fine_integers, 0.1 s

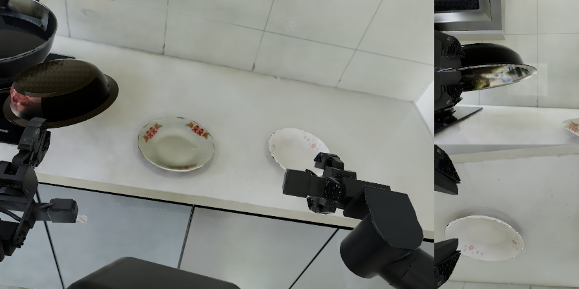R 557 -321 82, 72 -1 -69, 69 -1 72, 61. L 538 313 125, 99 1 13, 13 1 -99, 4. Camera -10 11 703, 71 -10 -70, 5 -98 19
55705,-32114,8242,17599,17329,7352,6109,53789,31340,12507,-11143,11025,-12560,443

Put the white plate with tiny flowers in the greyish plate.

55705,-32127,8244,17609,17319,7353,5907,53774,31319,12533,-11142,11019,-12564,0
